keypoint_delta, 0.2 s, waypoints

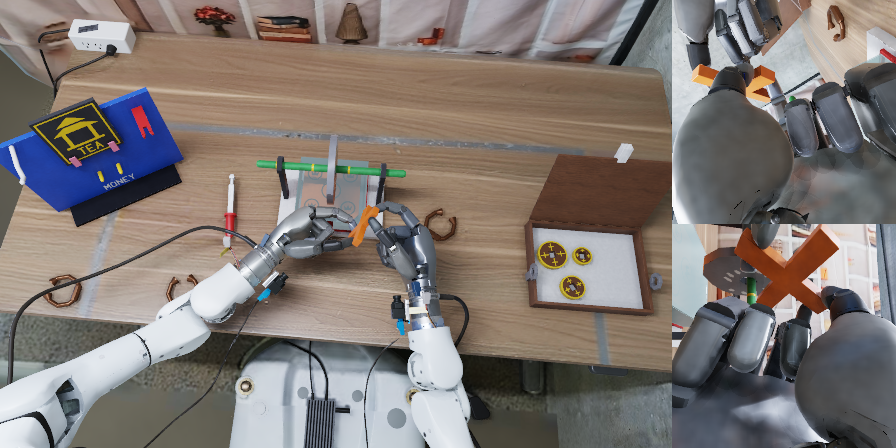R 68 827 365, -83 -36 42, -26 -41 -87, 14, tips -56 -152 229, -56 -177 229, -28 -136 138, -7 -141 132, 7 -153 121. L 32 884 351, 97 -3 -25, 24 40 88, 15, tips -61 154 218, -61 180 218, -32 148 126, -15 158 120, 5 161 111. Camera 1036, 0 92 39, 100 0 0

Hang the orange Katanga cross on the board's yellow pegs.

R500500500497494488504506513t500500500i500499500 L500500501497494485504506512i500500500
